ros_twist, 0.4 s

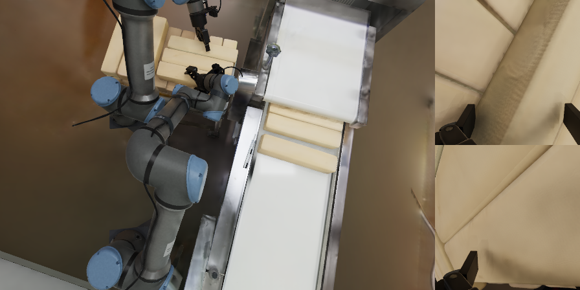R 309 451 -1, -53 48 -70, 41 -58 -70, 87. L 401 622 4, 20 -58 -79, 24 -75 61, 88. Camera 343 -76 969, 7 19 -98, 99 -9 6

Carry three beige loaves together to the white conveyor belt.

right_twist: {linear: {x: 0.000, y: -0.001, z: 0.046}, angular: {x: 0.00, y: 0.00, z: 0.00}}
right_gripper: {position: 0.087}
left_twist: {linear: {x: -0.001, y: -0.006, z: 0.040}, angular: {x: -0.01, y: 0.01, z: 0.00}}
left_gripper: {position: 0.088}
